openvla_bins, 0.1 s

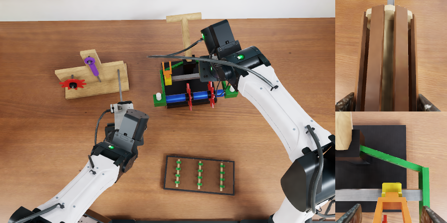R 130 -125 798, -4 -15 99, 99 -10 2, 44. L -134 44 851, -18 -30 94, 98 -10 16, 43. Camera 881, -2 -37 -93

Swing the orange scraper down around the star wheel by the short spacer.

128 128 128 128 128 128 121 129 128 128 127 130 128 89
